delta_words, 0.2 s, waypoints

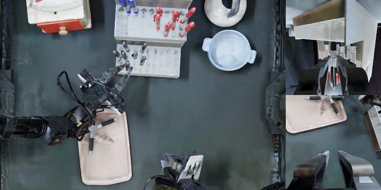R 68 747 -154, -52 74 43, 29 -32 90, 15. L -37 751 89, 68 15 72, -72 -2 69, 7. Camera 852, 1 100 2, 100 -1 0

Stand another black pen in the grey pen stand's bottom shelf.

R right 0 tipaway 0 close 1 L right 0 tipaway 0 close 7
